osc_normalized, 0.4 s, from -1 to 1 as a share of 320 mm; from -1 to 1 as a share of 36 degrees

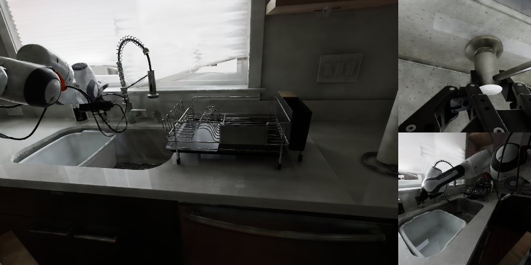R 707 547 53, 39 44 -81, -75 67 0, 31. Camera 94 -605 413, 73 56 -40, 59 -81 -5

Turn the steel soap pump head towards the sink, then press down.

[-0.002, 0.002, -0.016, 0.000, 0.000, 0.000, 0.99]
